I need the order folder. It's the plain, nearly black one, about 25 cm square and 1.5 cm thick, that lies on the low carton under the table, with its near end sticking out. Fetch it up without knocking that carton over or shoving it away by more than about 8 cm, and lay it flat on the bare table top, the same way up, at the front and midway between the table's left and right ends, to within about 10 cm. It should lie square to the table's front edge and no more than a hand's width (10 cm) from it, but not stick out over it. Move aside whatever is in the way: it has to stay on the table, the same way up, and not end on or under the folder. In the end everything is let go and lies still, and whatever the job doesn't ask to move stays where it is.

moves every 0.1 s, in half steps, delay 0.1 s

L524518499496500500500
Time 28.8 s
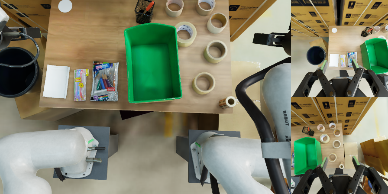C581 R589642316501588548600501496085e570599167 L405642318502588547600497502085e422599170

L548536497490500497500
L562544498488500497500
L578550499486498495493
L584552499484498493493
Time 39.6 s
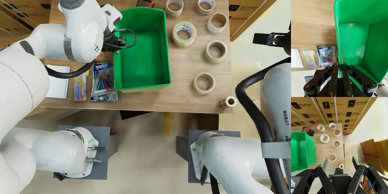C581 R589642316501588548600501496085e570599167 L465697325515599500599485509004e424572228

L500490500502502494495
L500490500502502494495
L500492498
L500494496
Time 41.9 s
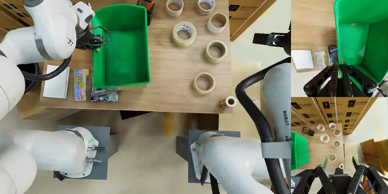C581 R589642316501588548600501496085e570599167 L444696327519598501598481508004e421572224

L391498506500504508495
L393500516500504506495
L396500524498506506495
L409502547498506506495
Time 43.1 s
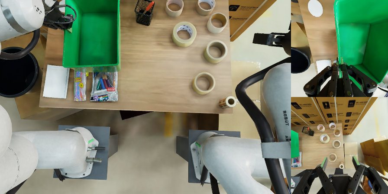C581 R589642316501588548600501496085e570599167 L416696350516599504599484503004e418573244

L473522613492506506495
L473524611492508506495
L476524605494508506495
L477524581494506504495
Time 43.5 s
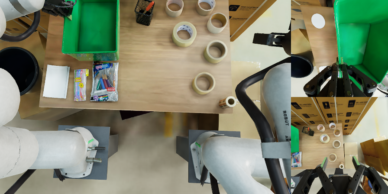C581 R589642316501588548600501496085e570599167 L414697364515599503599485501004e417576258

L480536561494504506495
L481544545492504506495
L484548535494504506495
L484546531494504504495
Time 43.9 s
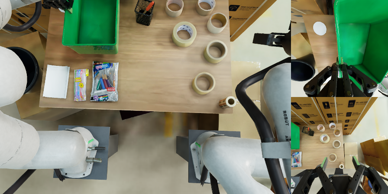C581 R589642316501588548600501496085e570599167 L413700373514599502599486500004e417580266

L486538525496504504495
L487534521
L487530517
L487530515
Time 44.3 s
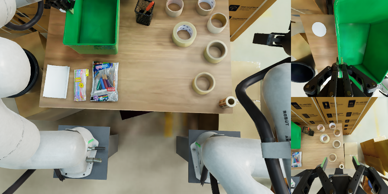C581 R589642316501588548600501496085e570599167 L413704374514599500599486499004e417582271

L489528515
L489530513
L489532513
L489528513
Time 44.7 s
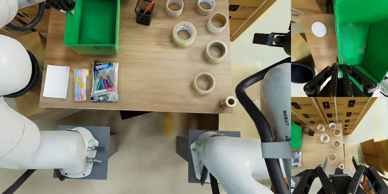C581 R589642316501588548600501496085e570599167 L413706375513599500599487499004e417583272

L491522514
L491518512
L491514512
L491514514
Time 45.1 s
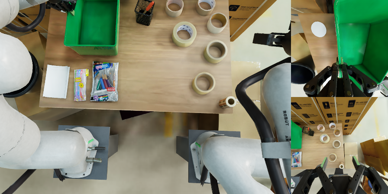C581 R589642316501588548600501496085e570599167 L412708375513599500599487499004e417583273

L491514512
L491514512
L494512508
L496506506
hold
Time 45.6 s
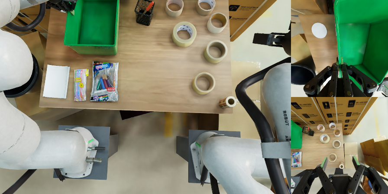C581 R589642316501588548600501496085e570599167 L412709376513599500599487498004e416584274

hold
L500502496
L500502496
L500502496
L500502496
L500502496
L500502496
L500502496
L500502496
L500502496
L500502496
L500502496
L500502496
L500502496
L500502496
L500502496498498500538
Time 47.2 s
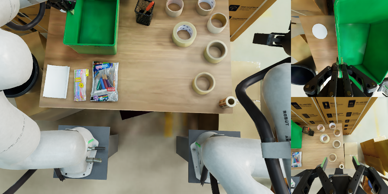C581 R589642316501588548600501496085e570599167 L411709377512599500599488498004e416584275

L500502496498498500538
L500502496498498500536
L500500498500500500528
L500498498500500500519
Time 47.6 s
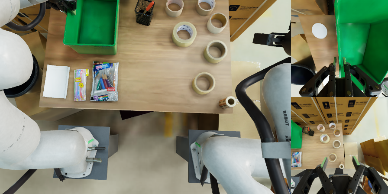C581 R589642316501588548600501496085e570599167 L411710376512599500599488498027e416584275

L500498498500500500511
hold
hold
hold
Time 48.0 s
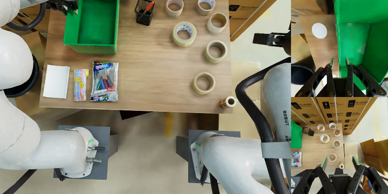C581 R589642316501588548600501496085e570599167 L411710376512599499599487498042e416584275

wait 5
L496462500
L492428500
L491386487502500502506
L491356475504502502506
L503376452504504502511
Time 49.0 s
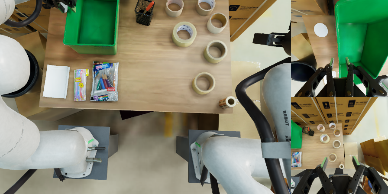C581 R589642316501588548600501496085e570599167 L411701375512599499599488498046e416582270

L514408431506506504506
L523444415506506504505
L532468404506506504506
L538474400508506504506
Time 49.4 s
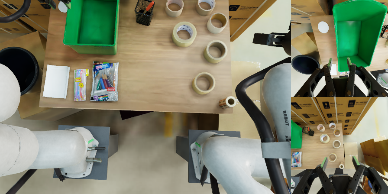C581 R589642316501588548600501496085e570599167 L412686367510599501599490495055e417576256

L540474402510508505500
L538472406512508505506
L538470408514508505506
L535470410514506505505
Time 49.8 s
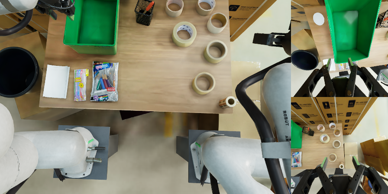C581 R589642316501588548600501496085e570599167 L416683353509600501599491492064e419572241

L537470410514506505506
L537470410516508505506
L537470412516508505505
L537468412516508505506
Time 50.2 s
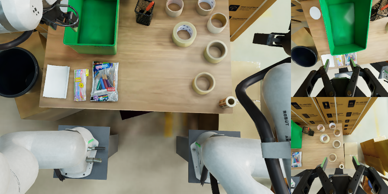C581 R589642316501588548600501496085e570599167 L421679339506600504599494488073e420572224

L537468412514508505506
L535468414512508503506
L528474434510506503500
L525478443510504503506
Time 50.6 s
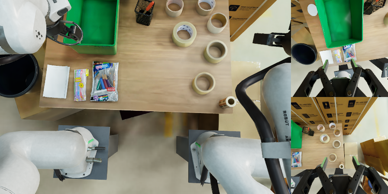C581 R589642316501588548600501496085e570599167 L425675327504600508599497484079e420575207

L523482453508504502506
L523484457506504500505
L522484463506504500500
L520484471506504500500
